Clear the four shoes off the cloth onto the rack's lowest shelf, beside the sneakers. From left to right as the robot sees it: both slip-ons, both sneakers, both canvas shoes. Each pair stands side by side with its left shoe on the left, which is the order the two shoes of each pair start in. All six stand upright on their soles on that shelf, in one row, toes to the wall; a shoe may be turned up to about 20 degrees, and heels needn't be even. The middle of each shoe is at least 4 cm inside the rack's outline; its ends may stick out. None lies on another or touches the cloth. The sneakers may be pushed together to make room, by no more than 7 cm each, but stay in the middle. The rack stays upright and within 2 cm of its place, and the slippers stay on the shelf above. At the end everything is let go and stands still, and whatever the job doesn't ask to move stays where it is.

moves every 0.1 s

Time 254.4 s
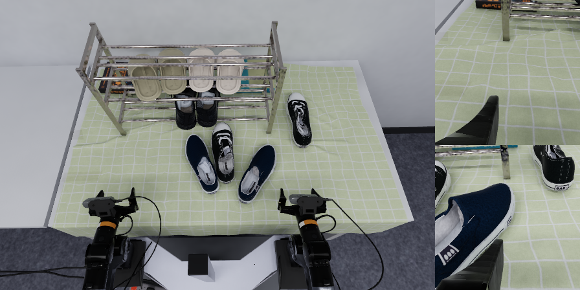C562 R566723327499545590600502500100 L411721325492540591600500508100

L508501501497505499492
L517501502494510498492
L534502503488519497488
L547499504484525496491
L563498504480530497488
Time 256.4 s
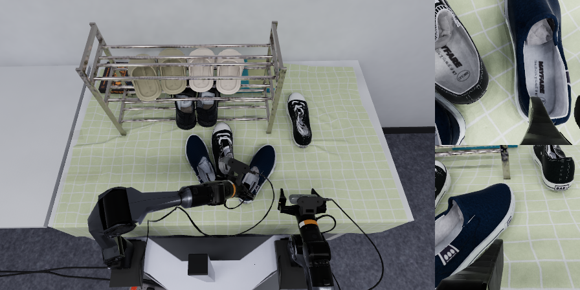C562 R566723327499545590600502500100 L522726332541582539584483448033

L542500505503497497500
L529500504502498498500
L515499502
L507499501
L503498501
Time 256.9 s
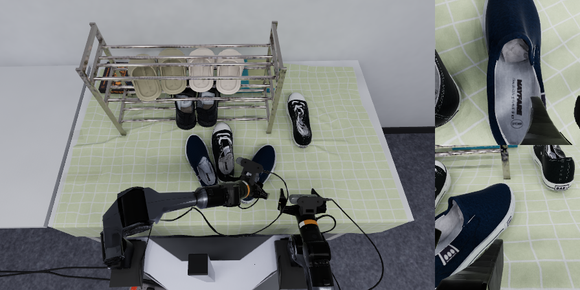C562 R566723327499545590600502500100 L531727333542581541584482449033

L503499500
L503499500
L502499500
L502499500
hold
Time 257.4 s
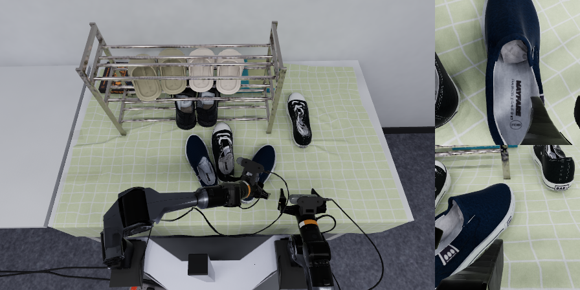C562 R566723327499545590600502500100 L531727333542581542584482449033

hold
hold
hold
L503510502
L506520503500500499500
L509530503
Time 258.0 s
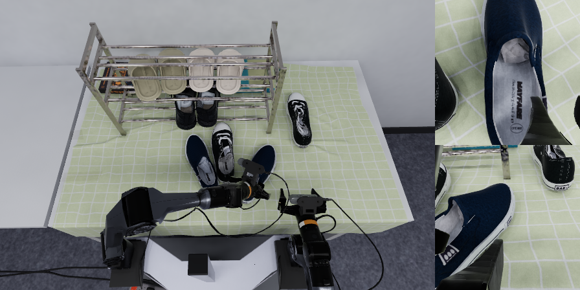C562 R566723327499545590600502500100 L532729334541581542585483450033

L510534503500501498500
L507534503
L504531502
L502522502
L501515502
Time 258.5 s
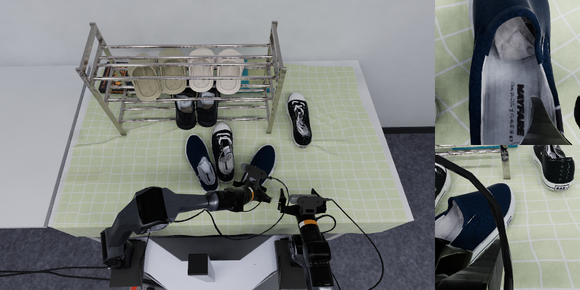C562 R566723327499545590600502500100 L536741334543580542584482449033

L499509501499501500467
L498507501499501500467
L497506500499501500482
L498505500499501500490
L498505499499501500490
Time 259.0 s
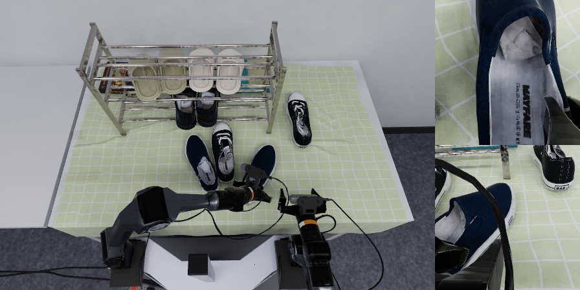C562 R566723327499545590600502500100 L536742335543580542584481449010

L498505499499501500490
L496492499
L494479500499500502490
L483461498499498502490
L473444496499496501490
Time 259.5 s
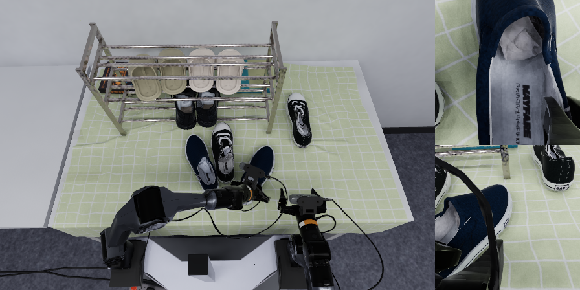C562 R566723327499545590600502500100 L532739334540582540585483450010

L462433497501494499490
L458428497503495497490
L450436500504494497490
L443446503504493497490
L436459507503490497490
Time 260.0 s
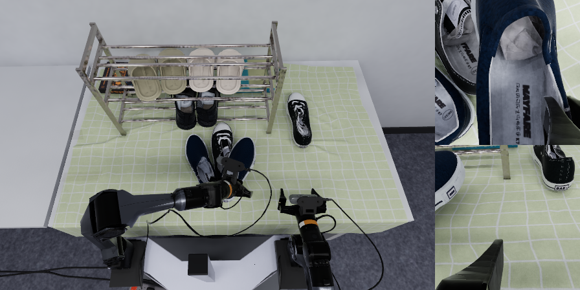C562 R566723327499545590600502500100 L513719332538582544588483457010

L430469512502486498490
L425481517501482499490
L423488519500480500490
L428490519501482498490
L430492519502483498490
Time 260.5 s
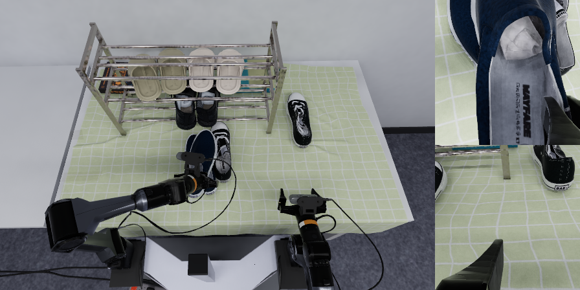C562 R566723327499545590600502500100 L482717337525583550596483480010

L431495522503483498490
L434496524504483498490
L435499527506485498490
L437500529509488498490
L449496528512494498490
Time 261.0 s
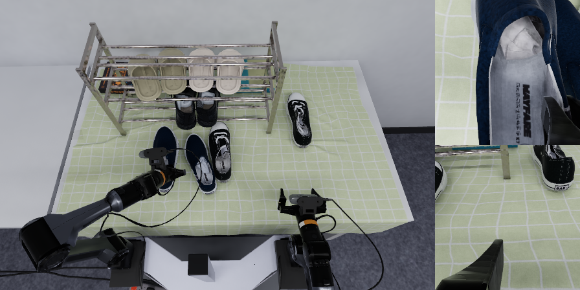C562 R566723327499545590600502500100 L455721345513582555598483503010

L458493527515498498490
L474489522514501498490
L485487517512502498490
L495484512509503498490
L501484509507502498490
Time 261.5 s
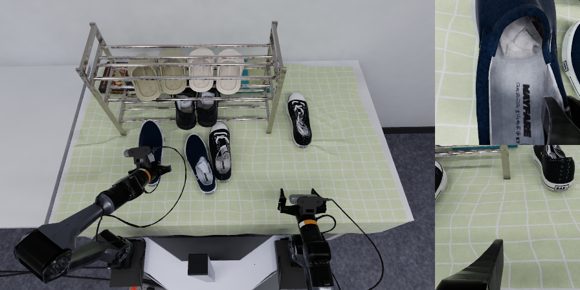C562 R566723327499545590600502500100 L442724351511576564598482504010

L503484507506502499490
L504484506505502499490
L504485506505502499490
L503485506505502499490
L504486505504501498490
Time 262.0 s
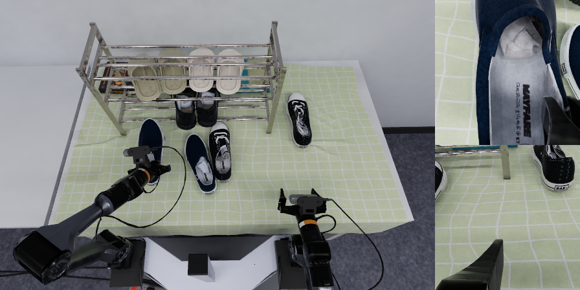C562 R566723327499545590600502500100 L442722352512575565598482503010

L503489505503501499490
L503492504
L502496502
hold
hold
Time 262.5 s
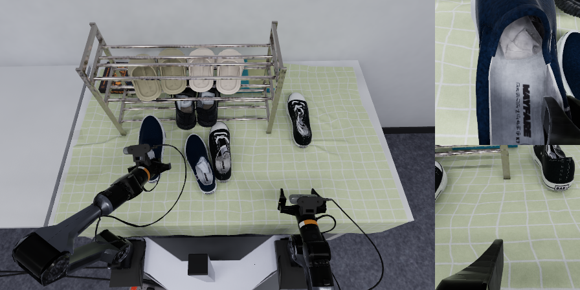C562 R566723327499545590600502500100 L443720353513573567598481502010

hold
R495500501497497501489
R490501503494494501489
R478500507488490503485
R470496512484487503489
R461494518481486502484
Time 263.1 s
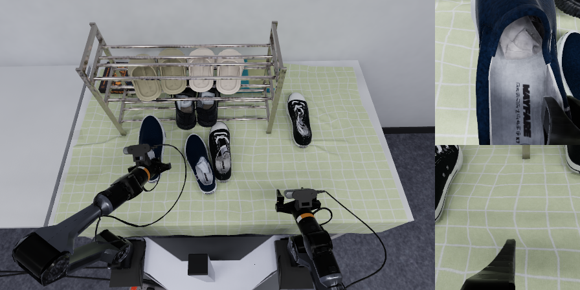C562 R558726328487560579599506511077 L443720353513573567598481502010

R454494521478487502489
R450496525478492500485
R464496520487497499489
R464499523486499496495
R456502529486503492489
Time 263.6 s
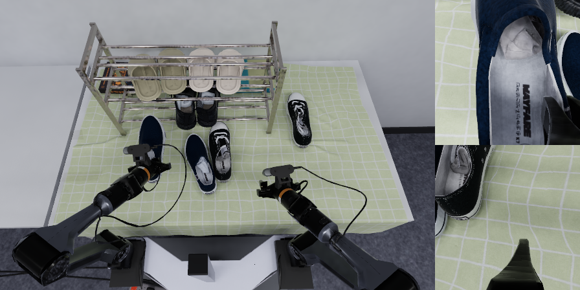C562 R540725336480578559598511519057 L443720353513573567598481502010

R443502537485506490489
R439501542493513489484
R441502545499516487489
R451502540504517488489
R460501536508516489493
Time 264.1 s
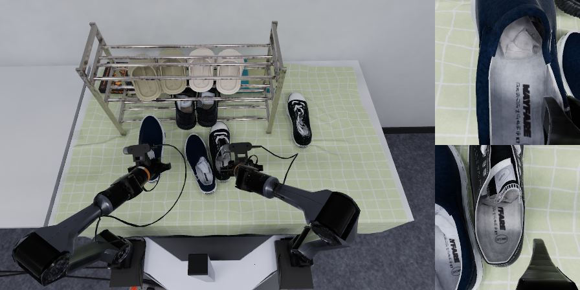C562 R515727353500585552600498503034 L443720353513573567598481502010

R474500526508512492500
R484499519507510494500
R494498512505506496500
R499498507503503497500
R502498504502501497500
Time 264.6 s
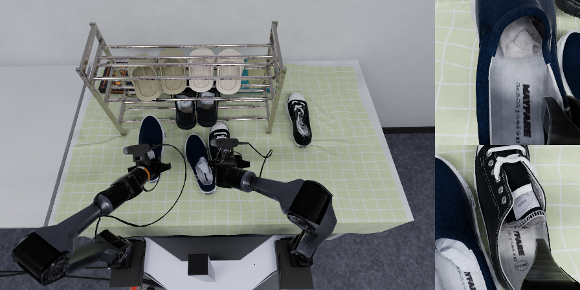C562 R509728358509582557600493493032 L443720353513573567598481502010

R502499503
R501498503
R501498503
R501498503
R501499502
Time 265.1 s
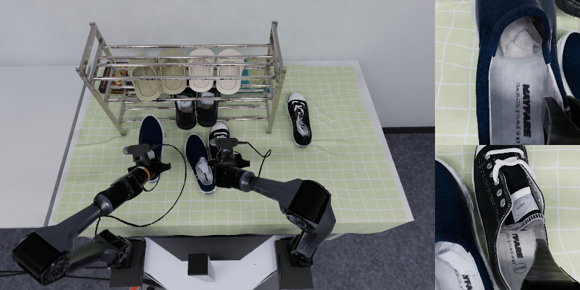C562 R509727359511581558599491493032 L443720353513573567598481502010

hold
hold
hold
R500512502
R500523504500500501500
R500533505
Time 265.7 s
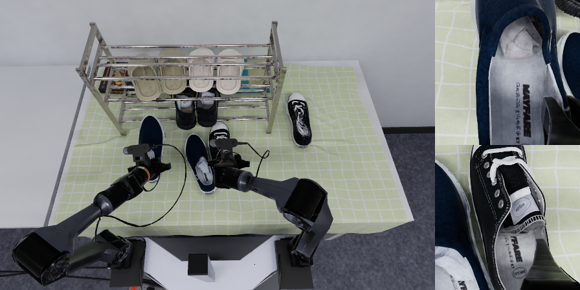C562 R510729360513580558599490492032 L443720353513573567598481502010

R500539505499498503500
R501537505498499503500
R502532504
R502523503
R502516501
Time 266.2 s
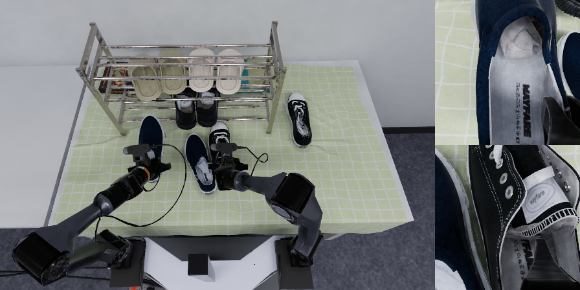C562 R509741362510581558600493493032 L443720353513573567598481502010

R503512499498500500468
R503511497498499500468
R503508496498499500483
R501506496498499500494
R501506496498499501494
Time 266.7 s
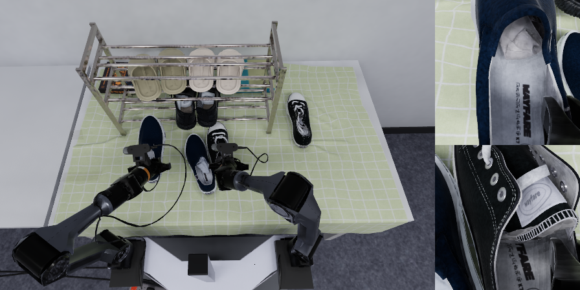C562 R510743363511580559599492492007 L443720353513573567598481502010

R500506496498499501494
R504499492
R507490488499501500494
R513484481499500497494
R518478477500500496494
R524463478500503498494
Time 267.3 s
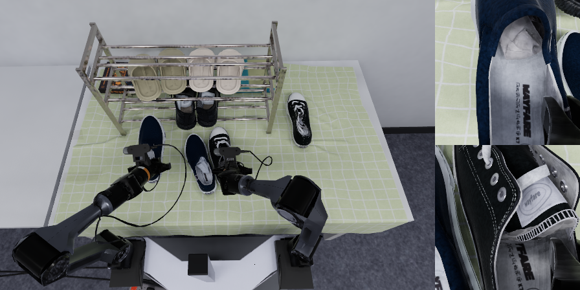C562 R513742357511582556599490495007 L443720353513573567598481502010

R527449483500506500494
R522439494502509502494
R518438502503511502494
R511448506504510502494
R507456508505508503494
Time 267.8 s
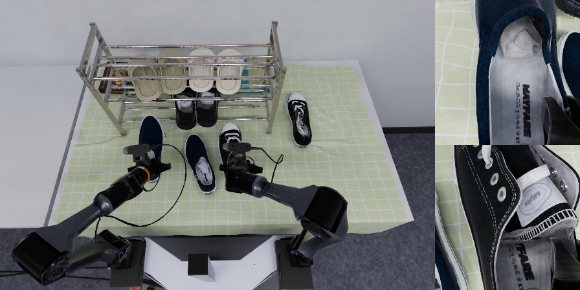C562 R521725353518582554598488486007 L443720353513573567598481502010

R504468507504505503494
R502476506504503503494
R500480506504502503494
R499481506504502503494
R499481506504502503494
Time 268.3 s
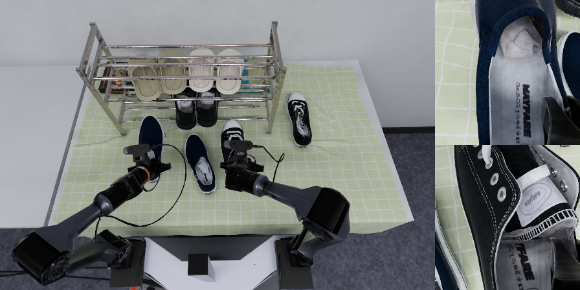C562 R522723353519582554598488484007 L443720353513573567598481502010

R499481506504502503494
R499485505503501503494
R500490503
R500496501
hold
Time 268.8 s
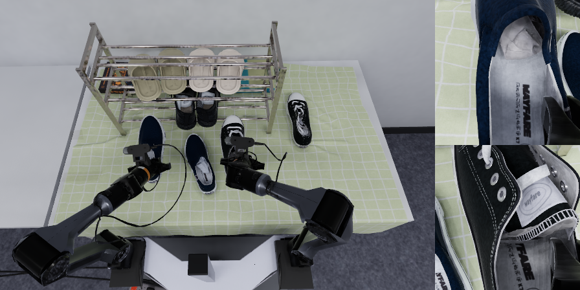C562 R522719354518581556598491482007 L443720353513573567598481502010

hold
hold
R500498511500501499494 L499500511501501500490
R501496523501503497494 L498501523502501501490
R501496540501505496494 L499502540503503501490
R501499550500505494494 L502504551503505501490
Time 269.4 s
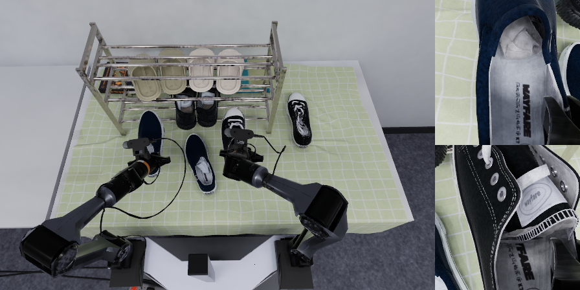C562 R521716363521580556597490478007 L442720361512573568598481503010

R501501557500503495494 L504502558503506501490
R500502559500502497494 L505501560502505500490
R498507559 L505501560501503500490
R496511557 L506501559
R494515551 L506501553
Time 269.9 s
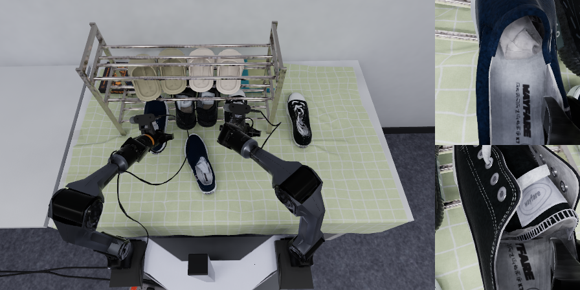C562 R523717387528579555595485473007 L443722385514573567598482499010

R491516545499497500494 L505501547
R490514537500496501494 L503503538
R490511532500496501494 L502505532
R492512523501497502494 L501508522
R493513516 L501509515
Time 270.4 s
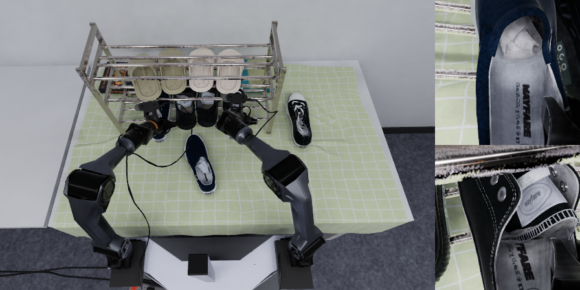C562 R522723400527580554595484475007 L444725398514574566598482499010

R494511509 L501506509503501499490
R494507506 L501500508504501499490
R494502505501499502521 L501499506503501499517
R495501504501499502521 L501500504503500499517
R495503503501499501514 L501500504502500499513
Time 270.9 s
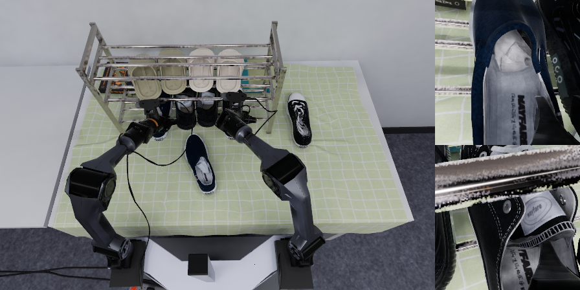C562 R521722402526579556596486475026 L445723401516570570598482496025

R498509500 L499509497
R499510498 L498511495497499500500
R499509498 L498511496
R499508498 L499510496
R500507498 L499510496
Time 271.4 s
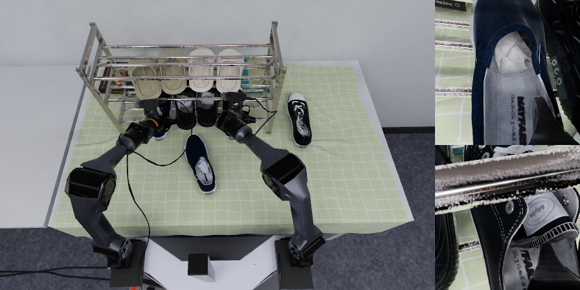C562 R520723402525579556596487476026 L445723401516570570598481497026

R500506498 L499509496
R500504499 L499508497
R500502499 L499505498
L500503499
hold
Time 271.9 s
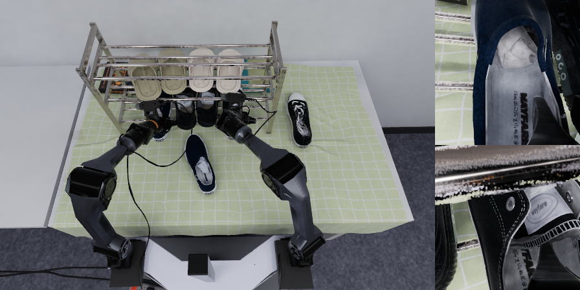C562 R520724402525579556596486476026 L445725400516571569598481497026

hold
hold
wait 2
R500491497 L500490497
R499481494 L500480494
R498470485500499501500 L501468483
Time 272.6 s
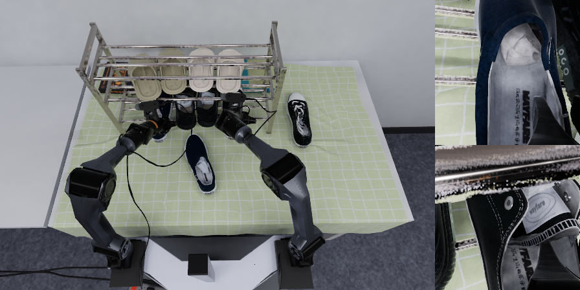C562 R521723401526579555596485476026 L444724398514573567598482498026

R496459476 L502456475
R506460473497495504500 L512460467498501499500
R517470472494491505500 L521469461495501499500
R538486475490486506500 L535483455491499501500
R554496479489483508500 L544493450489498502500
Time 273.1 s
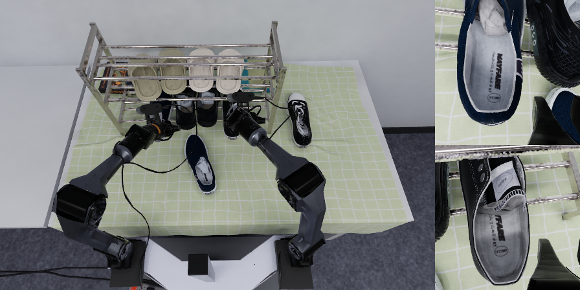C562 R525712391519584551598487485026 L450714385515577562598482499026

R564503487493481510500 L550502449489495504500
R567506492497482511500 L552505451490494505500
R567509500500485511500 L553505455494492505500
R567510505502489510500 L555508458496491505500
R564512513500493510505 L555511459499490505505
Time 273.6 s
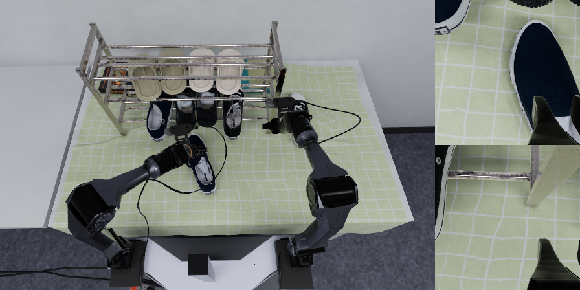C562 R557719387496591542600502507028 L473721361501588548599494510027

R562513518498496510505 L555511460502489505505
R552514522496496509500 L548509466505490504500
R542514522493496508500 L542506472507492502500
R527509517494496506500 L529502482506494501500
R517504512496497505500 L521498489505496499500
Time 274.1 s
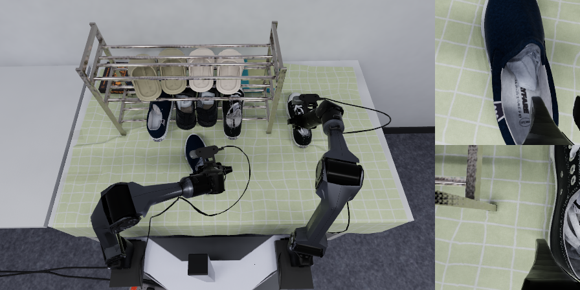C562 R577727394485593533599513510031 L490728347489585551598500520031

R508499507499498503500 L513494496504498499500
R503496504 L508492500503499498500
R500494503 L506492502
R500494503 L506492503
R500494503 L505492502
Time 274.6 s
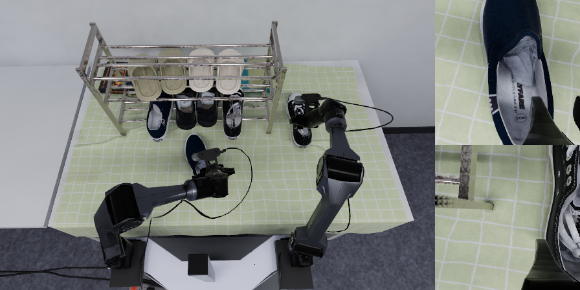C562 R578728395483593532598514512031 L491728346489584553597499522031

R500494504 L505492502
R500495503 L504494502
R500496502 L503495501
R500498500 L502497500
L501498500
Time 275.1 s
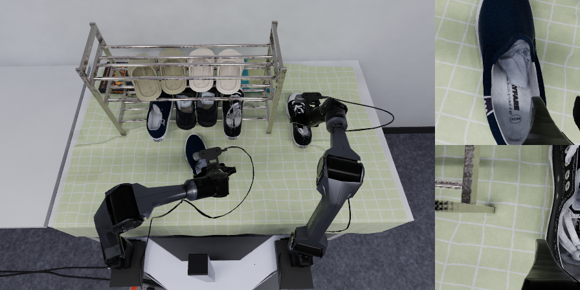C562 R578727395482593533598515512031 L492727347490584554598498522031

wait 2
R499511502501501500500 L500511503
R499523504 L500522505
R499534505501502500500 L500534507
R498542505 L498543507
R497541504 L497541506
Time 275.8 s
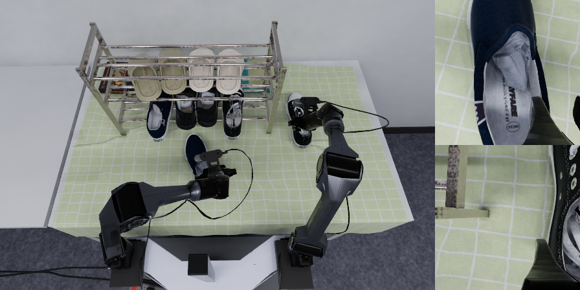C562 R578736397482592534598515510031 L493735348491583554598497521031

R497536504500502500500 L496536505499501500500
R497526503 L496526503
R497518502 L497520502
R497511501500500499469 L497514501499500500469
R497508500500500499469 L496511500499500500469
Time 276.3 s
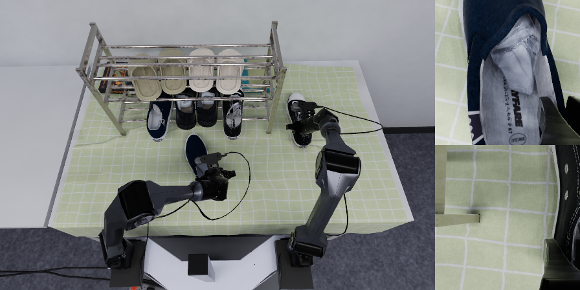C562 R578743398483592535598516508011 L493741350492583555598496521014

R497507500499500500484 L496509499498500501483
R498507499 L496509499498500501490
R498506499 L496509499498500501490
R497506499 L496509499498500501490
R498494498 L495495498
R498480497 L493481497498498502490
R490471487498503499496 L480472488497492503490
R483463479499507499496 L470464480498487502490
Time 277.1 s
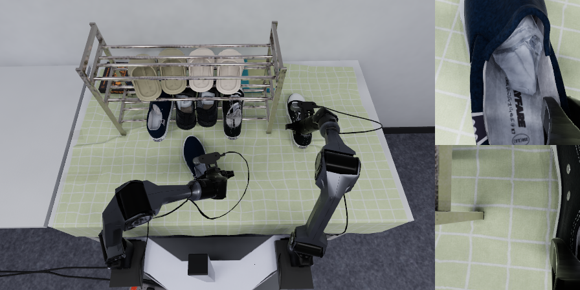C562 R576741395483593532599516505005 L490739348488585551597498525010

R473460466500512499496 L453461474499481501490
R468459460503515499496 L442461470501480501490
R466459457506515498496 L432465475502484501490
R466461458508515497496 L428469481502489501490
R466464458508514497496 L426472492502500500490
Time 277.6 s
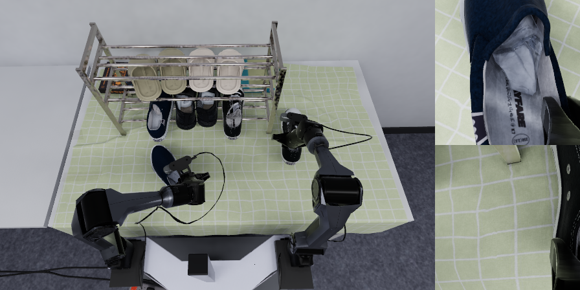C562 R560732373490595528598515485005 L465728337478586547590499544010

R465466458509513498496 L425474500501508500490
R464468458509509499496 L428477507501518500490
R463470458508506499496 L433478512501525500490
R460472458507500500496 L444481515503528500490
R457474458506496500496 L453483515504528500490
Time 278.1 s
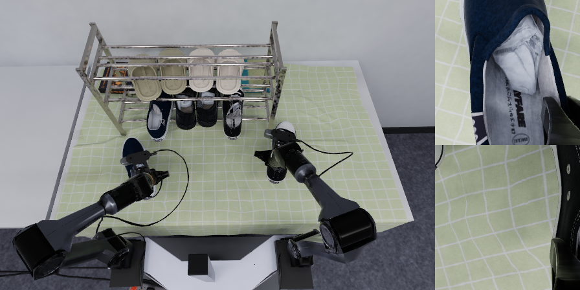C562 R543724352495595531597513477005 L434723340488587547597500524010

R455476460506490500496 L464484516507525500490
R454476461506486500496 L473484518511523499490
R459478468507485500496 L482484518513518499490
R464480473507485501496 L488482518514515499490
R475482483507489501496 L495481517513510499490
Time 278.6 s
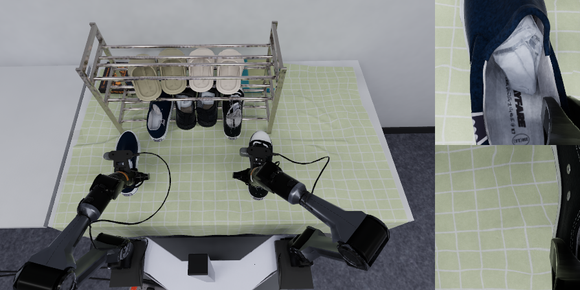C562 R525720337489594531599513495005 L423724342500586551600498503010

R483484491506492501496 L499481516512508500490
R493486499506496501496 L502480515511505500490
R498486504506498501496 L503480513511503499490
R500486506506499501496 L503480513510502499490
R501487507505499501496 L503480513510501499490
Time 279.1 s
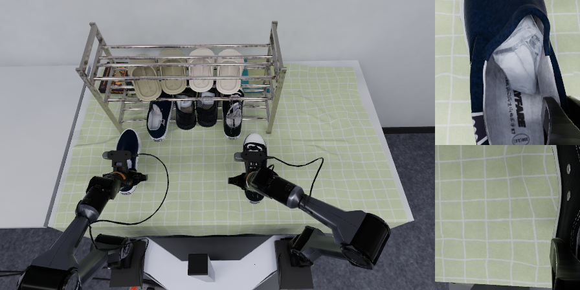C562 R521719333488594532599512500005 L421723343503585553600498497010

R501487507505499501496 L504480513509501499490
R500487507505499501496 L503482511508501499490
R500488506505499501496 L502486509506501499490
R499491505504499501496 L502491506504501499490
R499494503 L501495503
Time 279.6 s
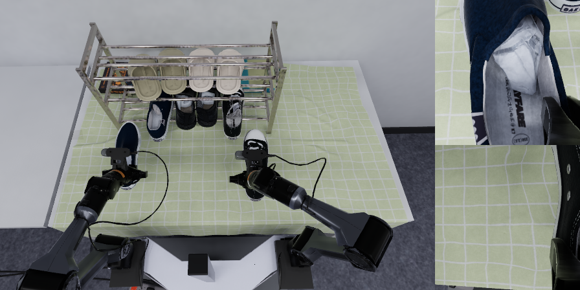C562 R522717334487593536599513502005 L422719346505581559600497496010

R499497501 L500498501
hold
hold
hold
hold
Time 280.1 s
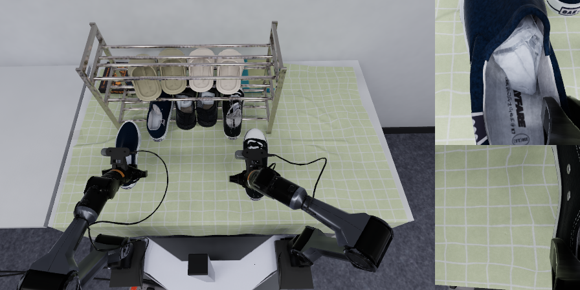C562 R521716335487592536599513502005 L422719346505580559600497496010

R499501510
R499501520501502500496
R499501533501502499496
R499504541501503499496
R499504545
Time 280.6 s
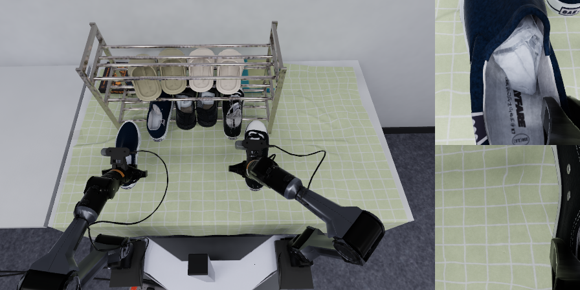C562 R522715343489592538599512499005 L422719346505580559600497496010

R499504546
R499503546500500501496 L501500510
R499503546 L501499521501500499490
R499503546 L501499537
R499503546500500501496 L501499549
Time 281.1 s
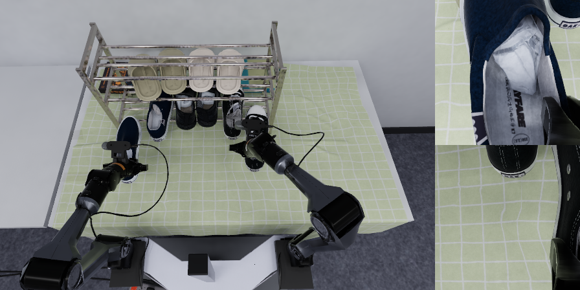C562 R523716361491592538599511498005 L422718351505580560600496496010

R499502546 L501498556
R500502546 L501499558502500499490
R502504546 L500500558
R503506545 L500501558501501500490
R504510543499498501496 L497505556
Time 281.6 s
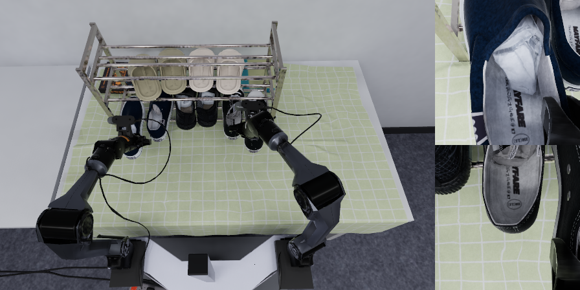C562 R524717382490592538599511498005 L423717377506579560600496495010

R504512543500497501496 L495509553500503500490
R504512540500497501496 L494511546
R504511537500497502496 L494512540500503500490
R503510531500497502496 L496511532
R502509527500498502496 L497510526
